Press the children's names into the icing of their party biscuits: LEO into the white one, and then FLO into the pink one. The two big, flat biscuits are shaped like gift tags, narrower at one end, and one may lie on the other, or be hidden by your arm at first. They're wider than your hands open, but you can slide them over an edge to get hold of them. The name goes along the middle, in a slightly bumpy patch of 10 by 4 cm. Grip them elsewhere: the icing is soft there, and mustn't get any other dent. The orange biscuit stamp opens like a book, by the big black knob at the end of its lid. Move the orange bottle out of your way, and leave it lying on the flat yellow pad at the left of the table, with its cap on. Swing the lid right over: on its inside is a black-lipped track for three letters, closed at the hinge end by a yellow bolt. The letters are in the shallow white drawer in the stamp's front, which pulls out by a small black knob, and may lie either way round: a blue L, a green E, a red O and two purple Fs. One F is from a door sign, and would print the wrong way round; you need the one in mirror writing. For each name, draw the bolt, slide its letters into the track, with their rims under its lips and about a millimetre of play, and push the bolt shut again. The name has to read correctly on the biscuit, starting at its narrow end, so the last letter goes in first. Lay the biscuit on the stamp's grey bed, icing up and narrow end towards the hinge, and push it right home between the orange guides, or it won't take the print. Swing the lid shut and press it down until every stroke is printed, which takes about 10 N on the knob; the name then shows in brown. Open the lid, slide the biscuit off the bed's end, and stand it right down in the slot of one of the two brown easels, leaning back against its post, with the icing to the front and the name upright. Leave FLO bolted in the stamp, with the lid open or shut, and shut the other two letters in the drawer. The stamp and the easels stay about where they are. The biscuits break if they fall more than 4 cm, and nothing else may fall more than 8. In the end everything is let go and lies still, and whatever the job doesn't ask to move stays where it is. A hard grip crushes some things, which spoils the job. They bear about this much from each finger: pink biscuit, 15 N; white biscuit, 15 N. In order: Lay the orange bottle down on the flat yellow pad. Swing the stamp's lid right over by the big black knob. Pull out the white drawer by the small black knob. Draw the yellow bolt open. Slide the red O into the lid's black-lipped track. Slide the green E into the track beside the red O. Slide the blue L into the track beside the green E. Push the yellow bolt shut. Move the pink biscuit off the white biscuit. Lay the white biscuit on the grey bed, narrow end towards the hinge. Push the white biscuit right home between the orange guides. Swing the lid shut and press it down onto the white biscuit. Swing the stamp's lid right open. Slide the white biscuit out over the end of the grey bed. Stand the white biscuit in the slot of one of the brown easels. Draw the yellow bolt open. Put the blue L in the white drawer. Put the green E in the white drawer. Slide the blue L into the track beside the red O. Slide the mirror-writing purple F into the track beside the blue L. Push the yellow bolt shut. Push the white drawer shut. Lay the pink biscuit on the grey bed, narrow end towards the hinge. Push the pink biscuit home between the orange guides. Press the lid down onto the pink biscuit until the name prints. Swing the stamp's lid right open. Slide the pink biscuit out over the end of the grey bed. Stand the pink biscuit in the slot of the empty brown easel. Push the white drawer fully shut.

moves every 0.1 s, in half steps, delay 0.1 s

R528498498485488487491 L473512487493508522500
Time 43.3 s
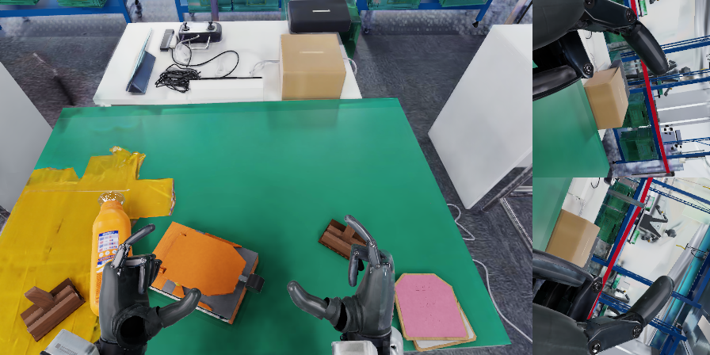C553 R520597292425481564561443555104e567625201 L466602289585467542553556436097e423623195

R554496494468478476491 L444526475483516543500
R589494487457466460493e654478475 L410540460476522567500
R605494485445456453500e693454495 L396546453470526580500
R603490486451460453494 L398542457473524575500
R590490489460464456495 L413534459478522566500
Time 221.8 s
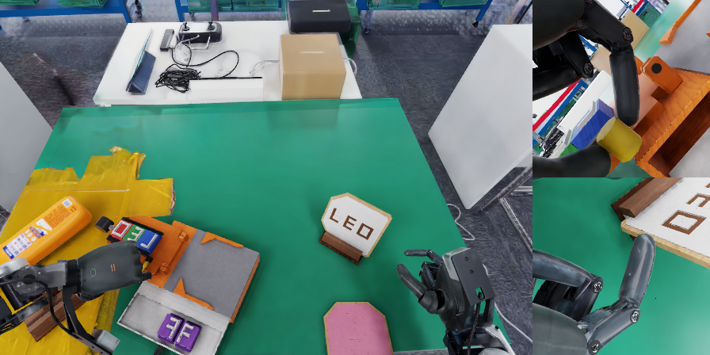C553 R569644306421530554561527574035e608614206 L431663306507590542400507503024e373598244

hold
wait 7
L500480502
L500460502
L501454514493486495500
L503460524486470491500
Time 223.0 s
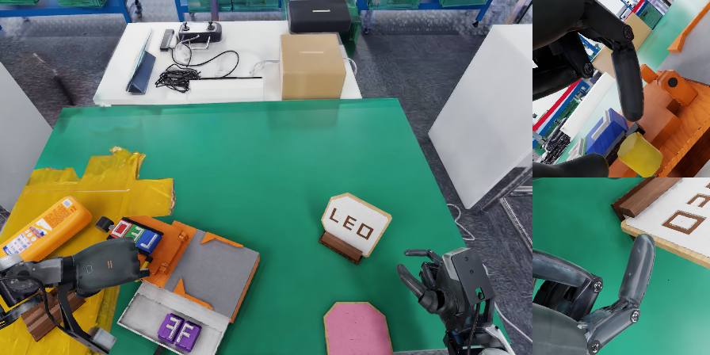C553 R569644306421530554561527574035e608614206 L431658307507592539400508499025e372597244

L505480534470436482509
L504498538453410473509
L509502531456422477509
L509498531465438481507
L507494533470442482509
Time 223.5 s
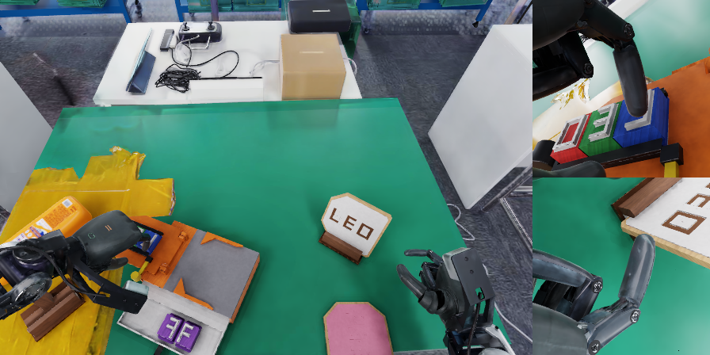C553 R569644306421530554561527574035e608614206 L431655316507599510425512435035e376600245

L507494531470442484507
L507494531472446486508
L506494529474452485507
L506498519483468489500
L504500509490482494500
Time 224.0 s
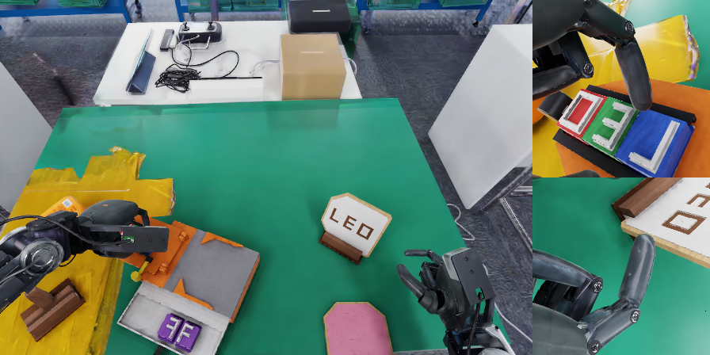C553 R569644306421530554561527574035e608614206 L432653324519598493462501408043e383604248

L504502499498498498500
L503502495502506502500
L501502496
hold
hold
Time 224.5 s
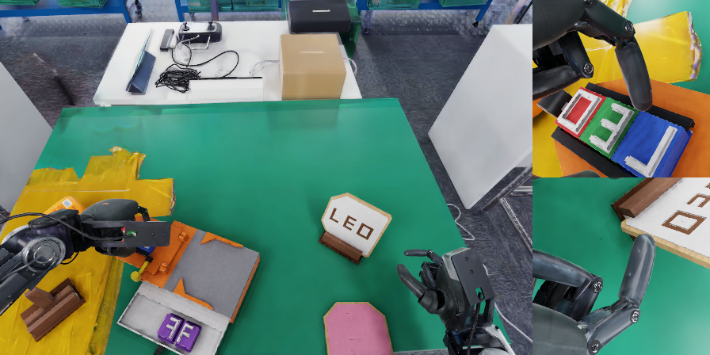C553 R569644306421530554561527574035e608614206 L432653324519598493462501407043e385605248

hold
L504526509500502500500
L509550523502504498500
L507542513
L502522500
L499510496
L501506496
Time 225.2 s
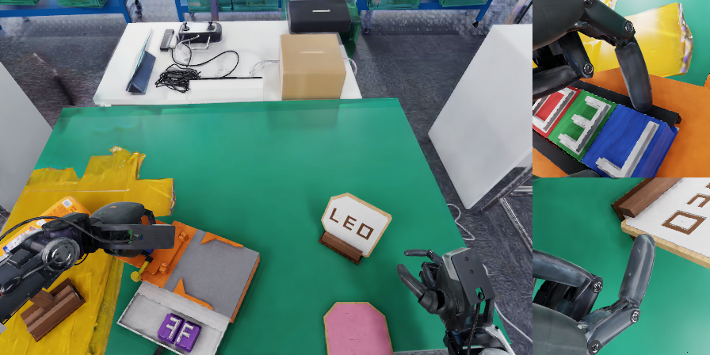C553 R569644306421530554561527574035e608614206 L432661326520598493461502408043e388606250

hold
L502500500
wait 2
L502500500498500500460
L502500500498500500460
L500500500500500500465
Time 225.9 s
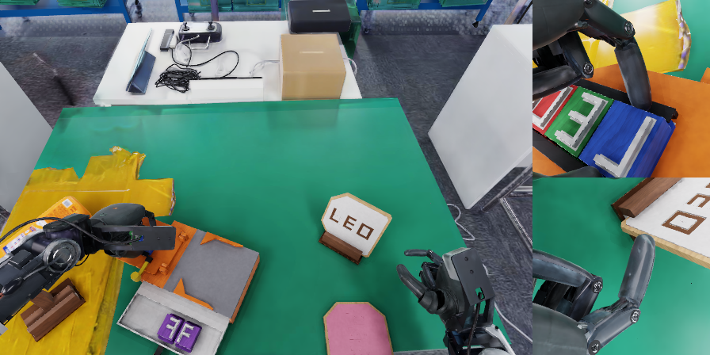C553 R569644306421530554561527574035e608614206 L433661326520598493460501408040e388606250

L500498500500500500465
L500500500500500500465
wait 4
L515500493
L528502486500496500490
L545502480
L551502479
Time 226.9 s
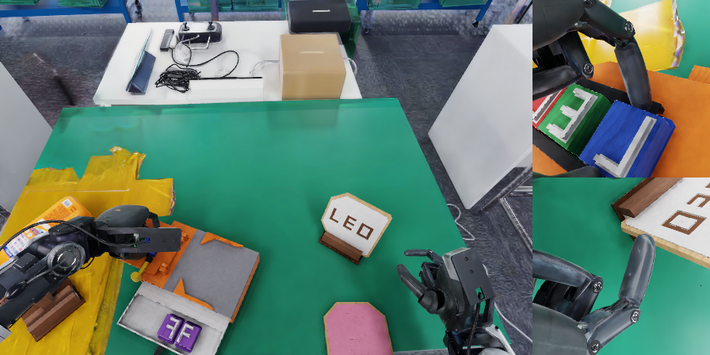C553 R569644306421530554561527574035e608614206 L437661324519598493462501407040e389608249

L541502481
L526502486
L511502494
L505502497
hold
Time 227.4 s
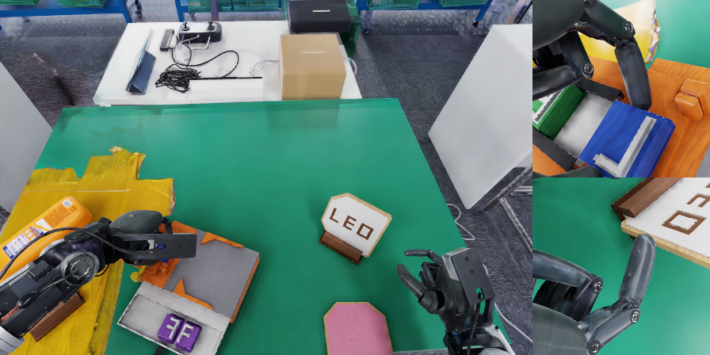C553 R569644306421530554561527574035e608614206 L443661322520598493462501407040e391609248

L500502498
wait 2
L500482498
L499464496
L494438483
L492422465
L488438408e459516423
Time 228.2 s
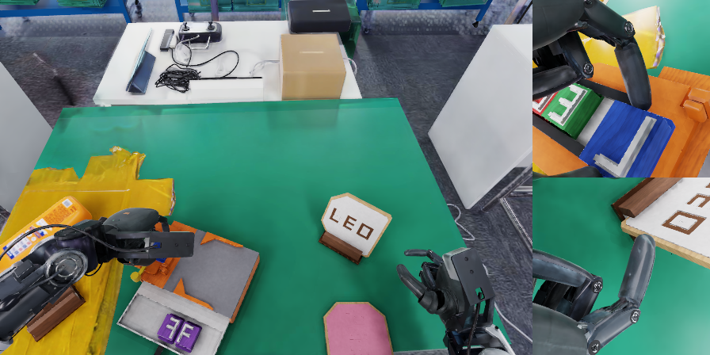C553 R569644306421530554561527574035e608614206 L443651317520598492462500408040e387609242

L486460360e452524383
L486516360
L488550388
L492578424
L496590452e518522441
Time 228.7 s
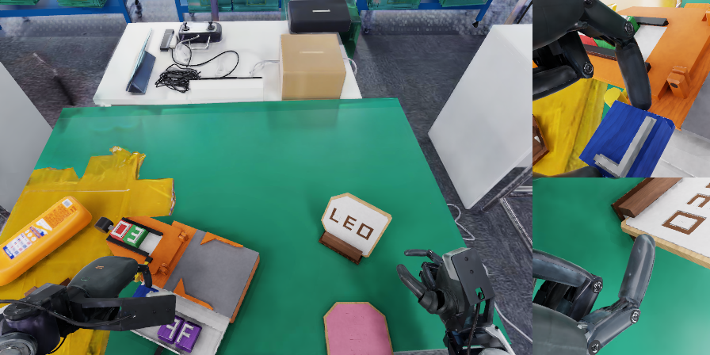C553 R569644306421530554561527574035e608614206 L440655288520598494462502408040e379612222

L496570480e529524463
L500546498
L499512513
L500492510
L500486510
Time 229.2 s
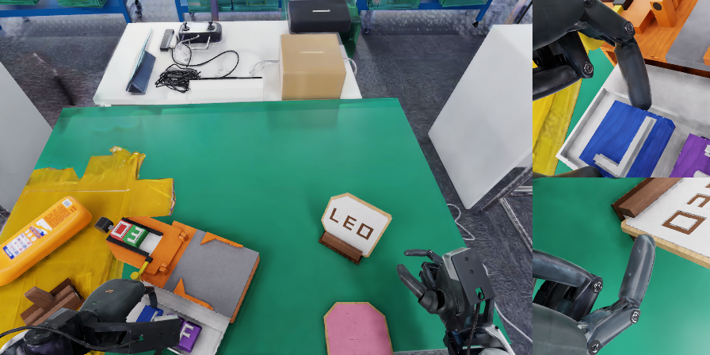C553 R569644306421530554561527574035e608614206 L440665286520598492462500408039e382616216

L500492508e509506494
L499496504e509506494
hold
L499496504
L499496504
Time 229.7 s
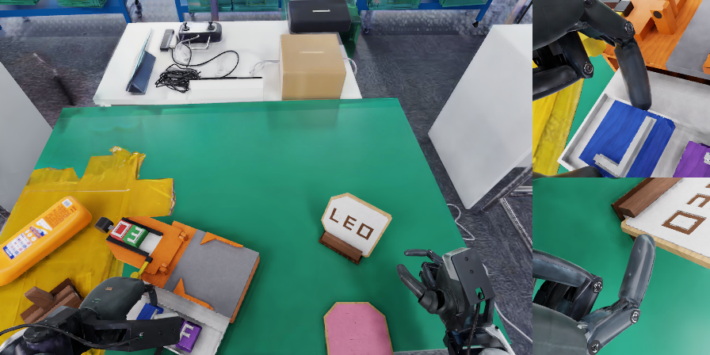C553 R569644306421530554561527574035e608614206 L440665286520598492462501408039e383616216

L498496502
hold
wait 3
L500530500
L500560500
L503544497
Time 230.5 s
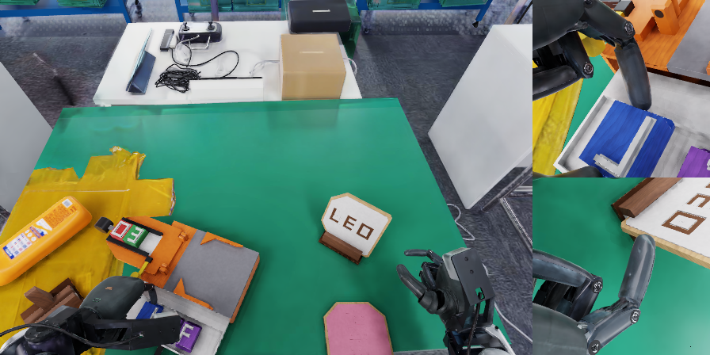C553 R569644306421530554561527574035e608614206 L440670287520598494462502407039e384616216

L503510497
L503502497
L503500497e512506491
L503500497e510506492
L503500497
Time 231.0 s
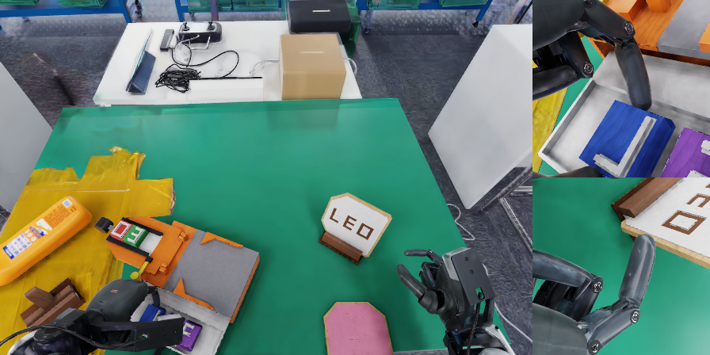C553 R569644306421530554561527574035e608614206 L440671287519598493462501407039e386618216

L502500498498500498517
L503500497498500498517
L500500500500500500513
L500500500500500500505
hold
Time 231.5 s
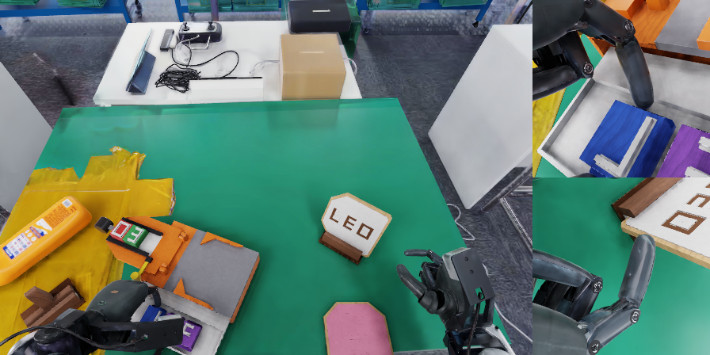C553 R569644306421530554561527574035e608614206 L440671287520598493462501407047e386618215

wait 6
L500482500
L500464502
L492440518
L484424532
L461424586508500509500e504496554
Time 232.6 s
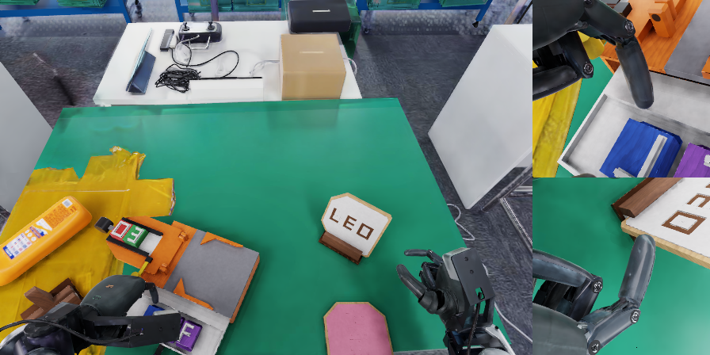C553 R569644306421530554561527574035e608614206 L439660289521597491462499408047e385616220

L444436629510502516500e513490589
L445462641509500514500
L449486632509498512500
L456500608506500511500
L463500594506500509500
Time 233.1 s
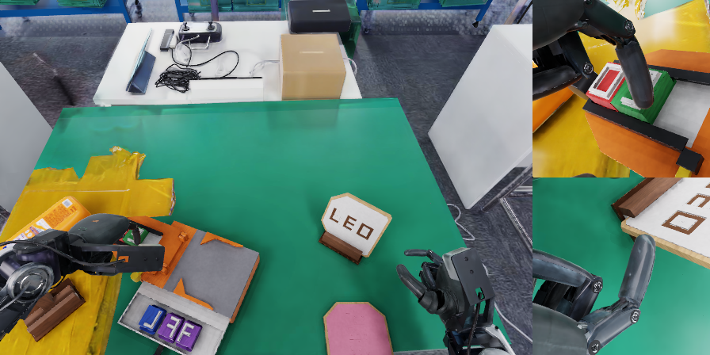C553 R569644306421530554561527574035e608614206 L426653320509600497461501408047e387612238

L476504560503500505500
L488504531
L497504505
L503500493
L502500491
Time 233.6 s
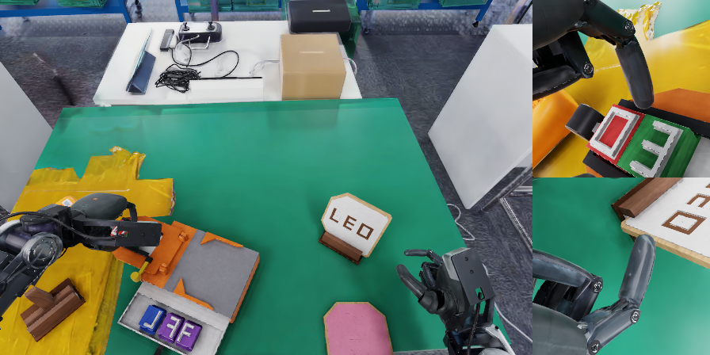C553 R569644306421530554561527574035e608614206 L424654327507600498460501408047e388609246

hold
L496500501
L496500501
L496500501
hold
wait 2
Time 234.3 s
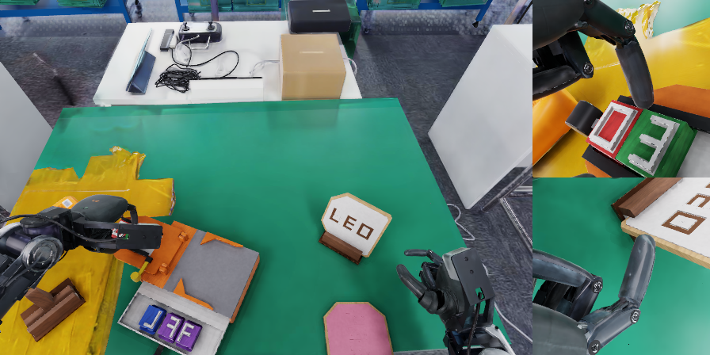C553 R569644306421530554561527574035e608614206 L424654326507600498460501408047e389610245

hold
L503522516
L506544529
L510538516
L506522499
L503510495
L505506495
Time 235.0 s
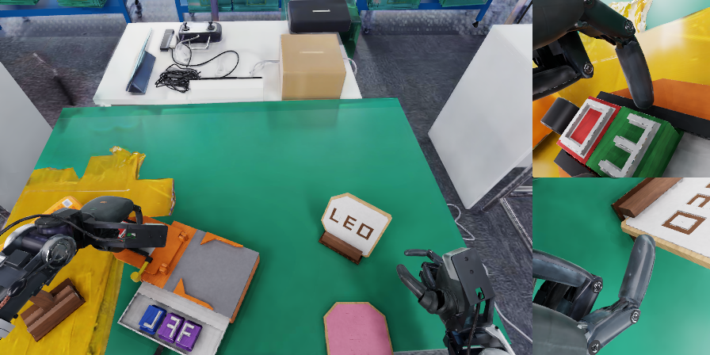C553 R569644306421530554561527574035e608614206 L424661329506600498461501408047e391610248

L504500499
L504498499
L504498499
hold
L502500500500500500460
L502500500500500500460
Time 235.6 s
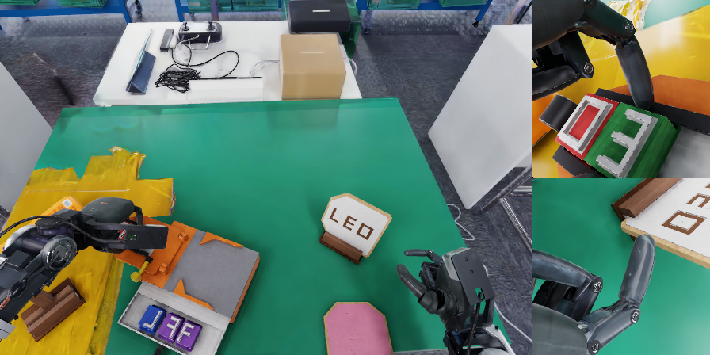C553 R569644306421530554561527574035e608614206 L424661329506600498461501408040e391610248

L502500500500500500465
L502500500500500500465
L502500500500500500465
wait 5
L524500489500498500490
L549502479500496500490
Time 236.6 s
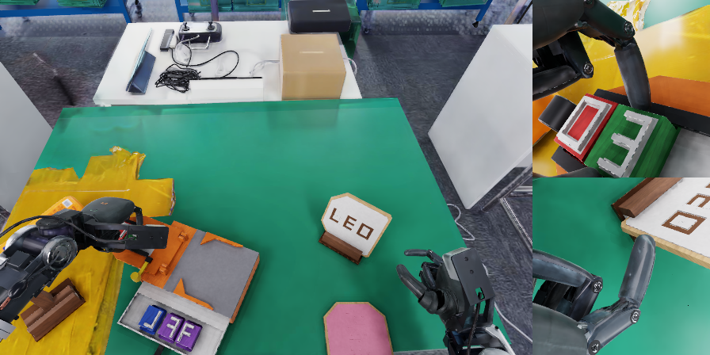C553 R569644306421530554561527574035e608614206 L425661329505600499462501407040e393611247

L562502476
L560502477
L541502483
L537502484
L535502484
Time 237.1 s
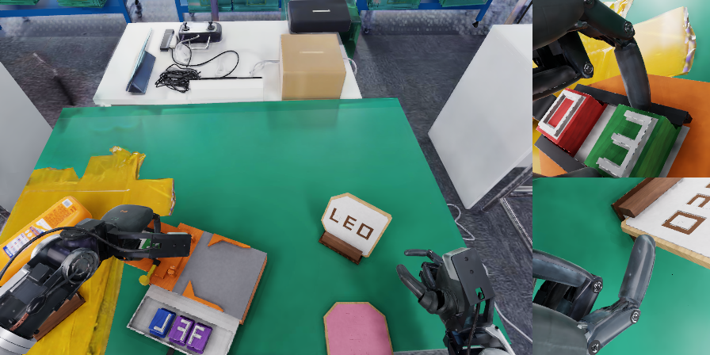C553 R569644306421530554561527574035e608614206 L437661324506600499463501407040e397614244

L533502485
L524502489
L516502490
L507502494
L505502497
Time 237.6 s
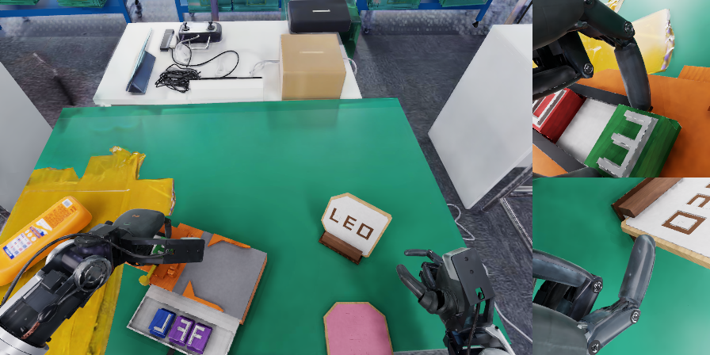C553 R569644306421530554561527574036e608614206 L443661322506600499463501407040e400616243

L502502498
L500502498
Le509506494
Le509506494
L500478498
L497456497
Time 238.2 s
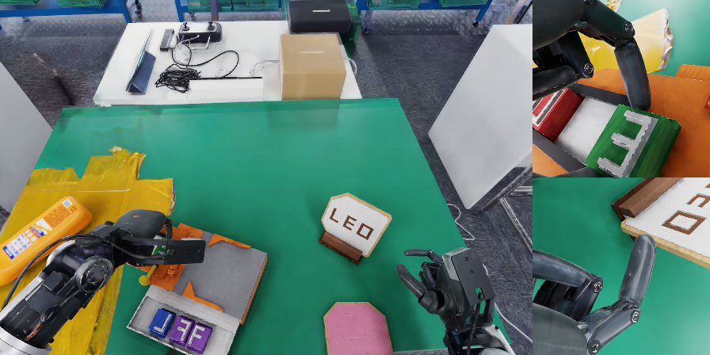C553 R569644306421530554561527574036e608614206 L443661320506600497462499407040e400617241

L488410482
L478376466506498499490
L458398429508498498490
L447426399507498496490e484528399
L450506390504498499466e479524374
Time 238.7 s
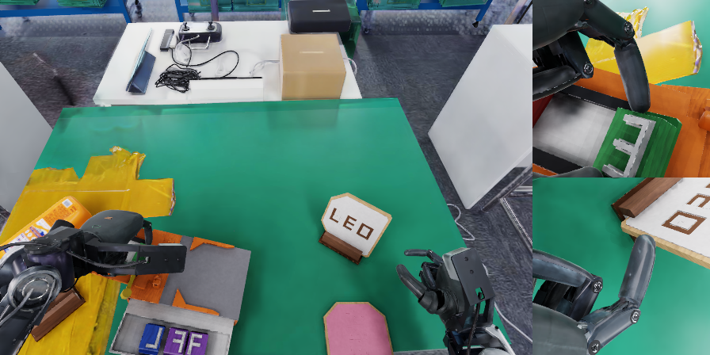C553 R569644306421530554561527574036e608614206 L436639304506600498461501408005e394618231

L455572397
L464614428
L500500500500500500500
L500500500
L495504507510498498500
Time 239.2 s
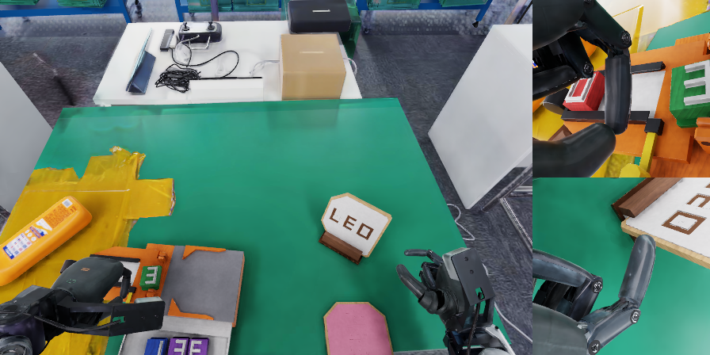C553 R569644306421530554561527574036e608614206 L433648294509600502463505407000e390620214

L488528484
L495500503
L493498504
L493482504502500502526
L495468503502500502526
L497476505502498500540
